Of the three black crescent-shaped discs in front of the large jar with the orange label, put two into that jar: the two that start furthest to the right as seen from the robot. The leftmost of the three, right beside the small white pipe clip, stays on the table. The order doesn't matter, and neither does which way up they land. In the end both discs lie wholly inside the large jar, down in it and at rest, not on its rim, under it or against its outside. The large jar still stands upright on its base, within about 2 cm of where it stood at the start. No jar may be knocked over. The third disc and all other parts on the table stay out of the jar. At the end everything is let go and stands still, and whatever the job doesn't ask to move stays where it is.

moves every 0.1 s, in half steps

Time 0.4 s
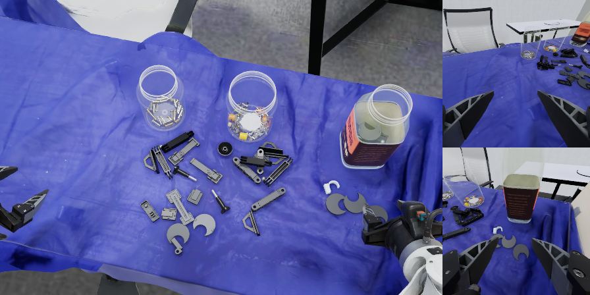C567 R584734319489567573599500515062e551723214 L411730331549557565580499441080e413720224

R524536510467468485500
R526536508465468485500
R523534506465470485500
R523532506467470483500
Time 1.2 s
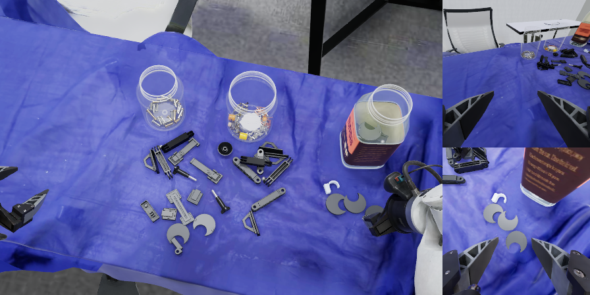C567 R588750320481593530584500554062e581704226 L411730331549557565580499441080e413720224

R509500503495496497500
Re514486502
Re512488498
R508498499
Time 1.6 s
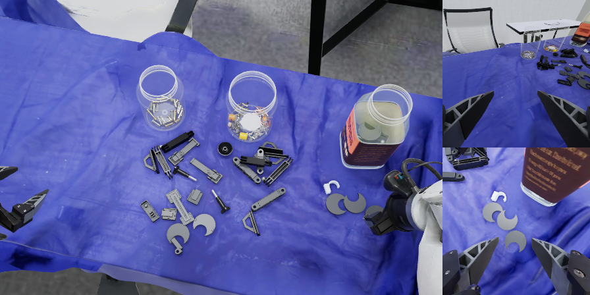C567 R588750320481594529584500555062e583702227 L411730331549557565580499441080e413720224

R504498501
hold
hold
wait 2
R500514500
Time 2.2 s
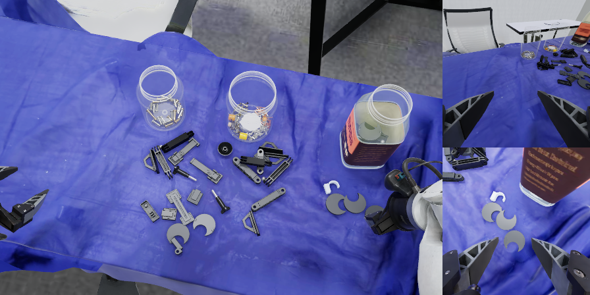C567 R589750320482594529584499555062e583702227 L411730331549557565580499441080e413720224

R500528500
R496536501
R496534499e505496495
R496524499e513490494
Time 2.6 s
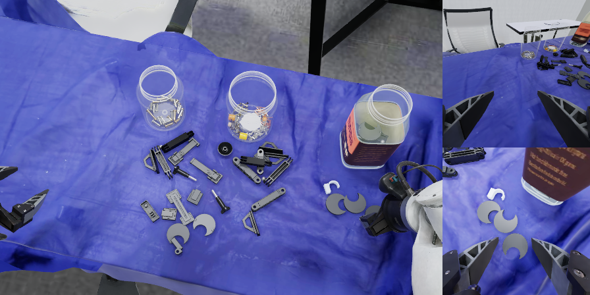C567 R587756321481594529584500555062e582703227 L411730331549557565580499441080e413720224

R507514495
R506504497500500500468
R502502500500500500468
R502500500500500500482
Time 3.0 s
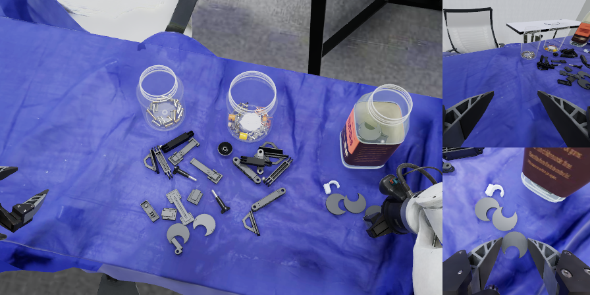C567 R588757321481594529584500555046e583702226 L411730331549557565580499441080e413720224

R502502500500500500485e510492498
R502502500500500500485e510492498
R506502497498502498485
hold
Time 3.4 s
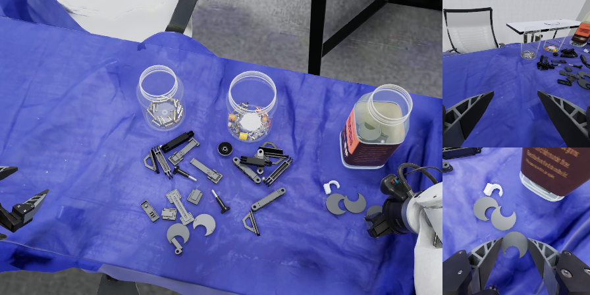C567 R589757321482594529584500554046e584701226 L411730331549557565580499441080e413720224

hold
hold
hold
hold
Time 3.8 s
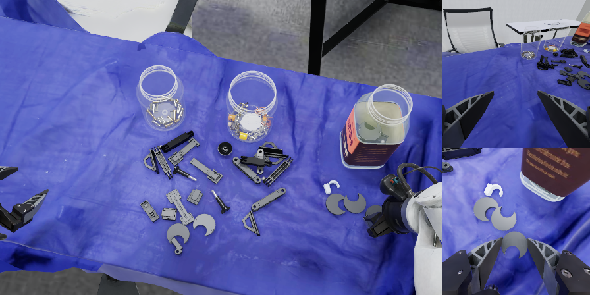C567 R588757321481594529584500554046e584701226 L411730331549557565580499441080e413720224

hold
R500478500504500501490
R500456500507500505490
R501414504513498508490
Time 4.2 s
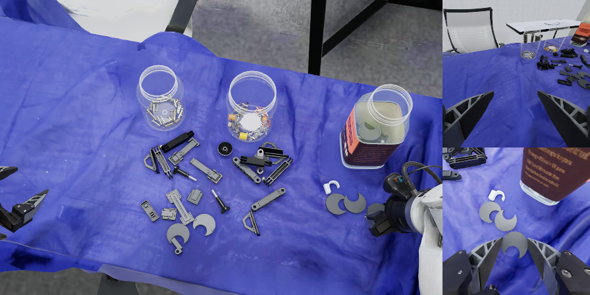C567 R588751321478592532584501555043e586700225 L411730331549557565580499441080e413720224

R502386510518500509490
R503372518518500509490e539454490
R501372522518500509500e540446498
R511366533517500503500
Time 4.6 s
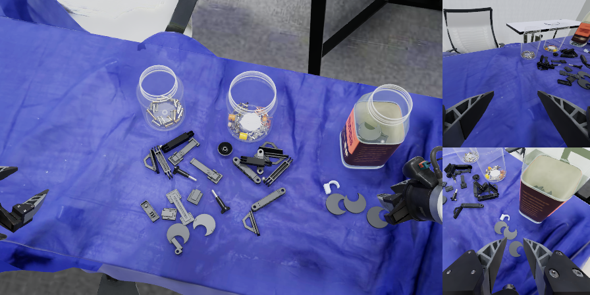C567 R587727324471586541584502555030e591693223 L411730331549557565580499441080e413720224

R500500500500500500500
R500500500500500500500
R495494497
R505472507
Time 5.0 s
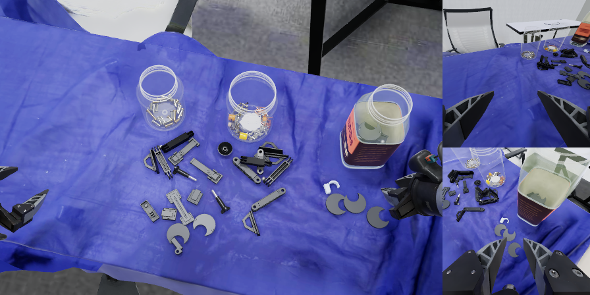C567 R587725325471586542584502555030e592691224 L411730331549557565580499441080e413720224

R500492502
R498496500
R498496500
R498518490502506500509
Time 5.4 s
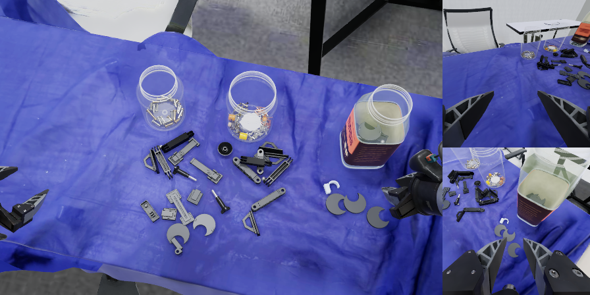C567 R587725325471586543584501554032e592692223 L411730331549557565580499441080e413720224

R497544478500514498509
R493598469498524498505
R490632465498532498500
R483616470496524501500e449562458
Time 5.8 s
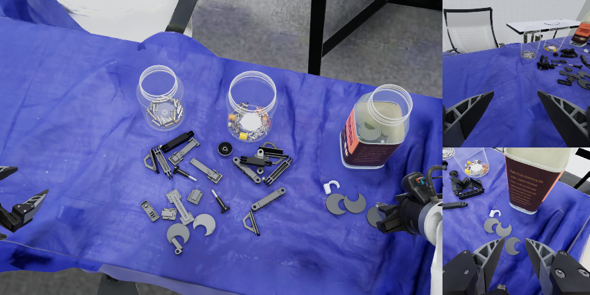C567 R588742320482586548593498537038e586702216 L411730331549557565580499441080e413720224

R479580481496514503500
R491532495498506500500
R493510497
hold
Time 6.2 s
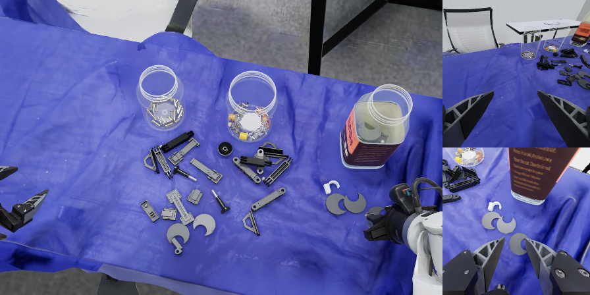C567 R586749319484587547594499533038e582706213 L411730331549557565580499441080e413720224

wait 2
R502514502
R502528502
R500534500
R498534498
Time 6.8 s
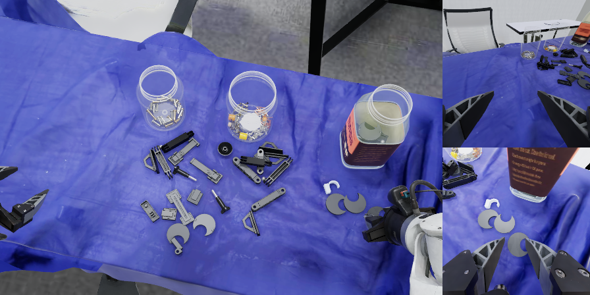C567 R587753319484586548594499533038e581707213 L411730331549557565580499441080e413720224

R500526498
R500518498
R500510498500500500470e486512500
R500504498500500500470e486510500
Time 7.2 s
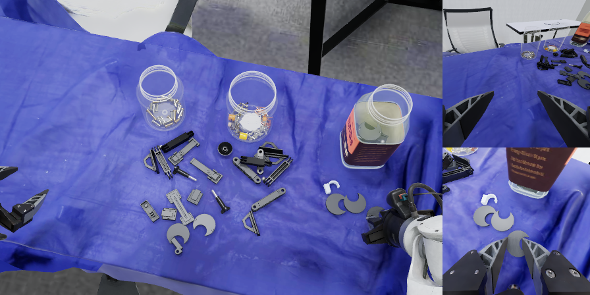C567 R587756319485587547594499533018e579709213 L411730331549557565580499441080e413720224

R494502501500500502483
R496502501
hold
hold
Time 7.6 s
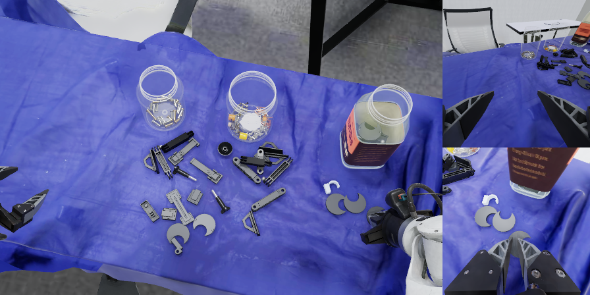C567 R587756319484587547594499533008e578709214 L411730331549557565580499441080e413720224

hold
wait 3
R500500500500500500530
R500500500500500500530
R500500500500500500518
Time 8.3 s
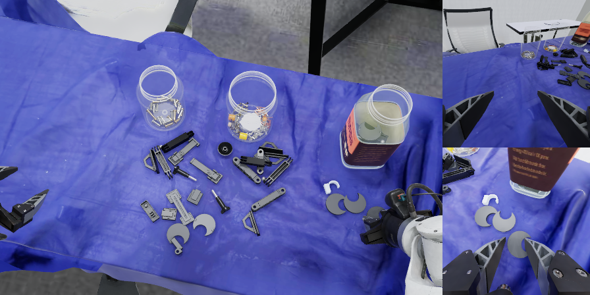C567 R587756319484587547594499533036e578709214 L411730331549557565580499441080e413720224

hold
hold
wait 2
R500504500
R500508500
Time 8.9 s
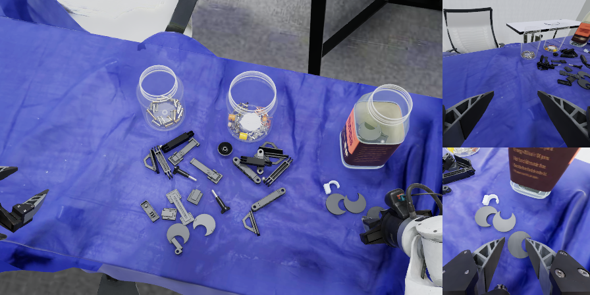C567 R586756319484586548594499534038e578710214 L411730331549557565580499441080e413720224

R502508500
R502506498
R502502500500502500471
R502500500500502500471
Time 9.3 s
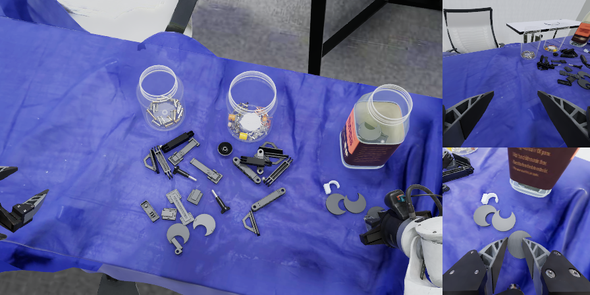C567 R587757319484586548594499533025e577710214 L411730331549557565580499441080e413720224

R500500500500500500483
R500500500500500500485e492506503
R500500500500500500485e492506503
R496500501500500502485
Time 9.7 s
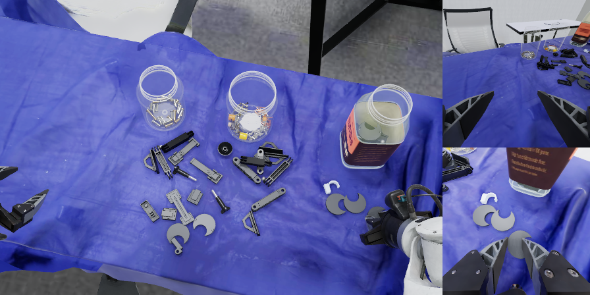C567 R587757319484586548594499533024e577710214 L411730331549557565580499441080e413720224

hold
hold
hold
hold
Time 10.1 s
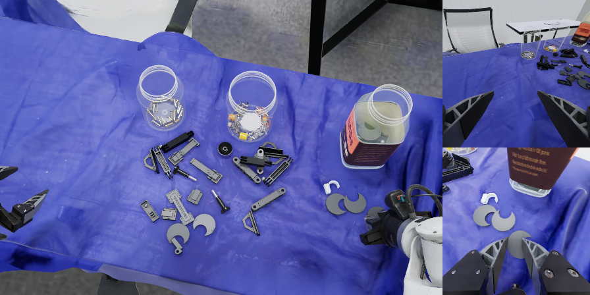C567 R587757319484586548594499533024e577710214 L411730331549557565580499441080e413720224

hold
hold
R500478502502498502490
R500456502504494501490
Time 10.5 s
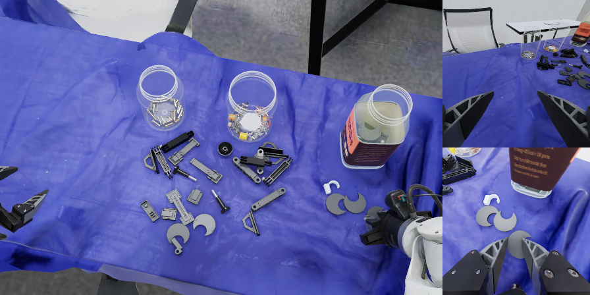C567 R586755319482586548594500534024e578710214 L411730331549557565580499441080e413720224

R502412512508490501490
R503380520511486502490
R507364529512486502490
R509366533510488500490
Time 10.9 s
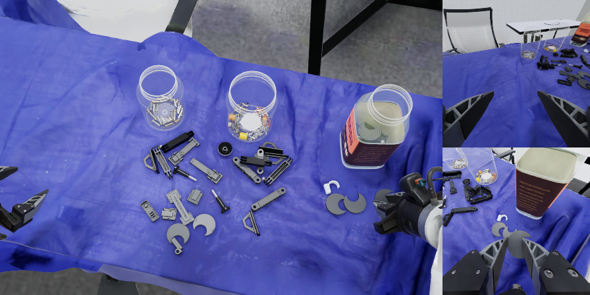C567 R585733322474582551590502543024e585702217 L411730331549557565580499441080e413720224

R504366540510488500490
R507366545510490500490
R507368554510492500490
R506368562510494500490e534416561
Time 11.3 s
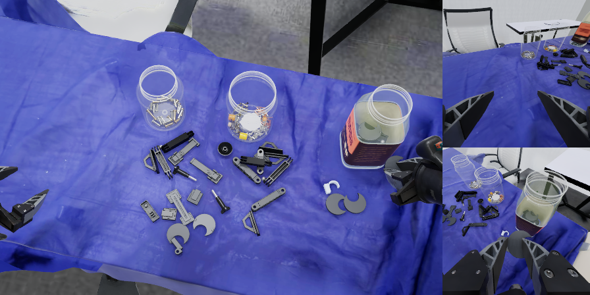C567 R583710331468579552586502551024e591691229 L411730331549557565580499441080e413720224

R502378579508494501490e522412575
R511386591508496499490
R501422607510496500490
R490460617510496500490
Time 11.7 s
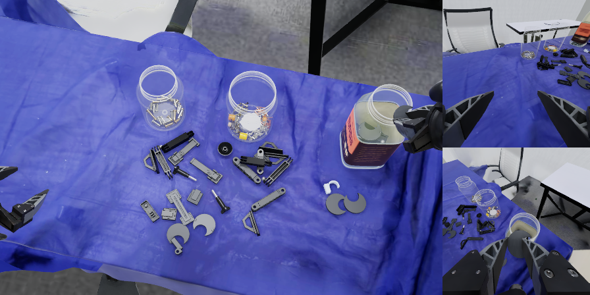C567 R585695349467578553584499554024e591677244 L411730331549557565580499441080e413720224

R485492585504496501490e472460565
R484500553e486470537
R501498522
R501496508
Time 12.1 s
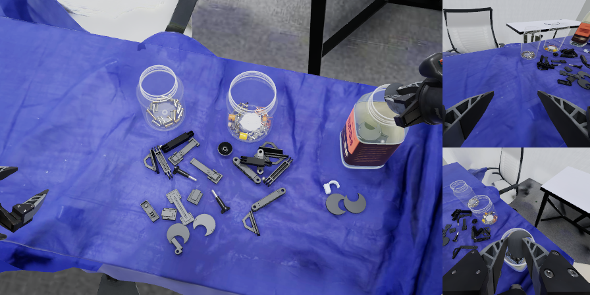C567 R583695358465577554583500555024e587673253 L411730331549557565580499441080e413720224

R500496502
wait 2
R501514504
R501532506
R498542502
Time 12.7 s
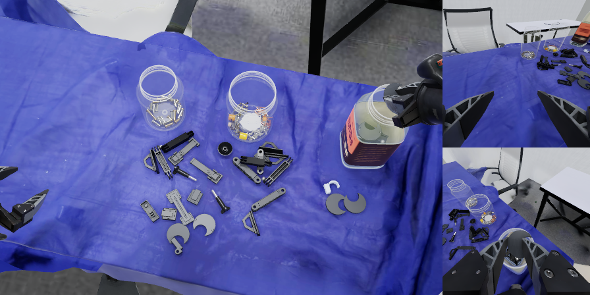C567 R583698359465576554584499555024e587674253 L411730331549557565580499441080e413720224

R498540498
R498524498500500502514
R498512498500500502511
R498504500500500500508e507492495
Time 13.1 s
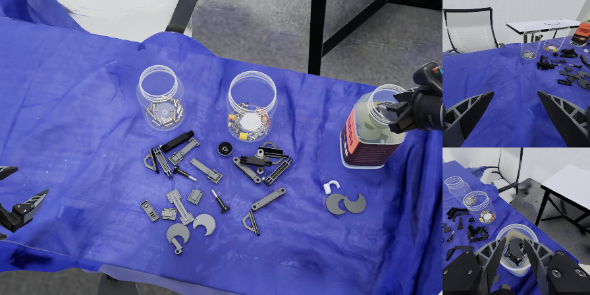C567 R583703359464576554584500555034e587676252 L411730331549557565580499441080e413720224

Re507490495
R508496499
R506496499
hold
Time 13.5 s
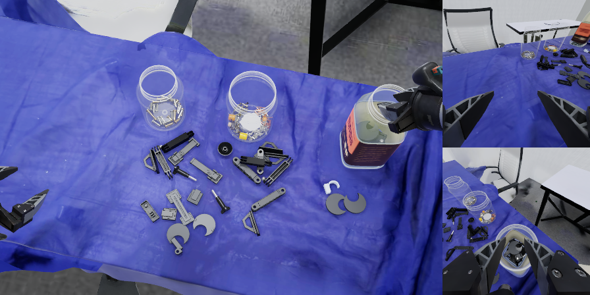C567 R583702359465576554584499555034e587675252 L411730331549557565580499441080e413720224

hold
hold
hold
hold
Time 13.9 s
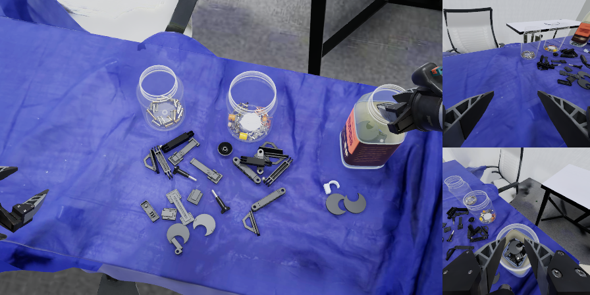C567 R583703359465576554584500555034e588675251 L411730331549557565580499441080e413720224

hold
R499474492500498500500
R496452485500496498500
R488456439499488496500
R481478396497482494500
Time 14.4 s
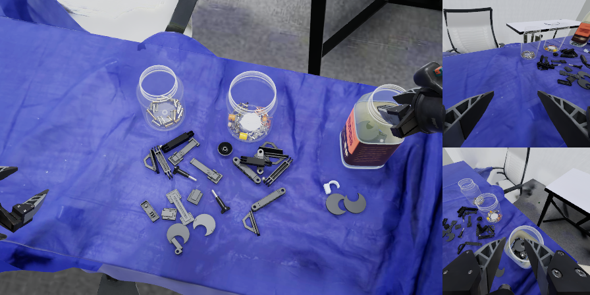C567 R580695351462577552580499560034e591673246 L411730331549557565580499441080e413720224

R490544384494478491506
R493596394492474489506e537516405
R492634414488470490500e523514429
R501640429488466488500
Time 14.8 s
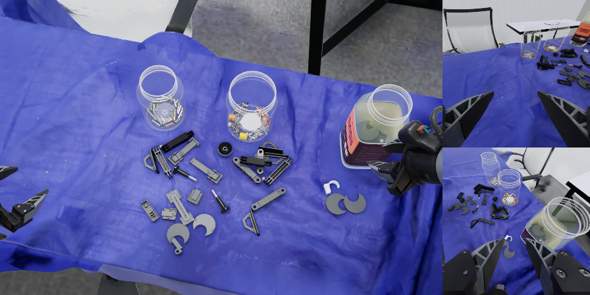C567 R577712333458581541565495576039e597677232 L411730331549557565580499441080e413720224

R498642450488460488500
R496642462486456486500
R493632479486454488500
R492620491488452488500
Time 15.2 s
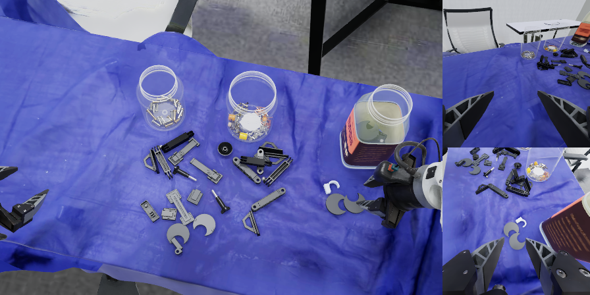C567 R578741325458589519535497594039e594681235 L411730331549557565580499441080e413720224

R492582501492466491500
R488548504495478497500
R494520503498490498500e493490521
R496506503e502486510
